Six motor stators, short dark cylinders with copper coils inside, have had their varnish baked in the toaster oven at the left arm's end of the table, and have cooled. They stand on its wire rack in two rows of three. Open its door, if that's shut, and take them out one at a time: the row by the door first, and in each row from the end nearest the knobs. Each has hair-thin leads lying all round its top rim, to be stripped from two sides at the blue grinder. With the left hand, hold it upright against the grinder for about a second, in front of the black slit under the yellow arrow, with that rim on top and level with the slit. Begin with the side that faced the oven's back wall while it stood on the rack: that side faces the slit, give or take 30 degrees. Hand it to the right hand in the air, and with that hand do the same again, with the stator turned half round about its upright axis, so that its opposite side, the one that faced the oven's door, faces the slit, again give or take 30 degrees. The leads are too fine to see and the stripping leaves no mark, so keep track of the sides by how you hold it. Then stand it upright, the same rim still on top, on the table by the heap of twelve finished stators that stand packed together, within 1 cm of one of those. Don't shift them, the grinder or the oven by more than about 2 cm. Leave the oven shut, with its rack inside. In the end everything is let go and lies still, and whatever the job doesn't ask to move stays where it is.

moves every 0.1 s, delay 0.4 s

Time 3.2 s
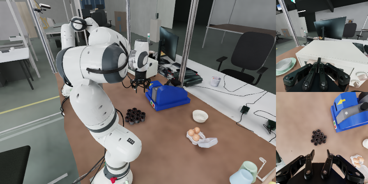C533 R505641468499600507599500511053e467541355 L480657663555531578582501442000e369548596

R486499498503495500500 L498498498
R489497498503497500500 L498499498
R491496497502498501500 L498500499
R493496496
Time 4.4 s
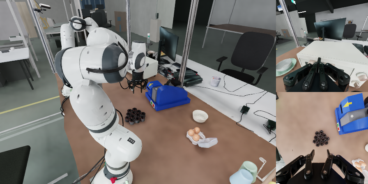C533 R500642469498600509598500517053e466541354 L479656664555530578582500442000e368548596

hold
hold
hold
hold
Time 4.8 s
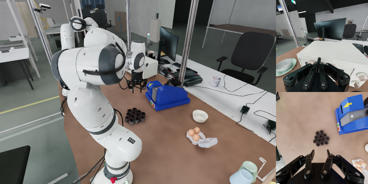C533 R500641467498599510598500518053e465541352 L479656664555530578582500442000e368548596

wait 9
R500499502
R500498502
R500498502
hold
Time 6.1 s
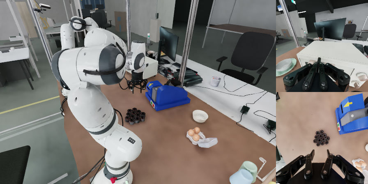C533 R500642467498599510598500518053e465541352 L479656664555530578582500442000e368548596

hold
hold
hold
L504504502
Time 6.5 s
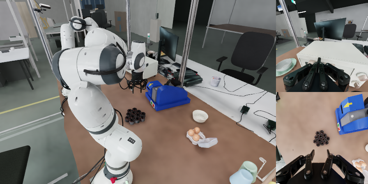C533 R500641468498599510598501518053e465541352 L479656664555530578582500442000e368548596

L508508504
L510512505
L512516505
L511518505
L509518504
L507518503
L506517502
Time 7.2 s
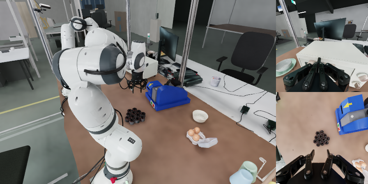C533 R500641468498599510598501518053e466541352 L479657664555529578581500442000e369548597

L506519501
L506522501
L504522500e511510516
L503522499e510509514
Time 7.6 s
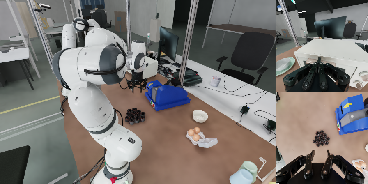C533 R500641468498599510598501518053e466541352 L481662665555529578582500442000e373550599

L497522495497501502500
L492523492497501503500
L488524488497500503500
L483525484496500503500
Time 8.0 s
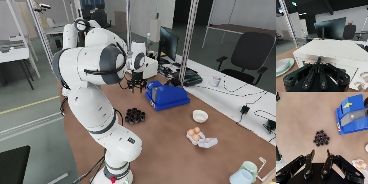C533 R500641468498599510598501518053e466541352 L482662666556526579582500442000e374551601

L478527479496500503500
L473529476496500504500
L467532471495501504500
L463535468495501505500e495497498
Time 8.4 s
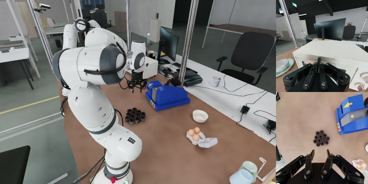C533 R500641468498599510598501518053e466541352 L482662665556525579581500442000e374552602

L461540466495501505500e496498499
L460544466494500506500
L460546467494500506500
L461549469494500506500
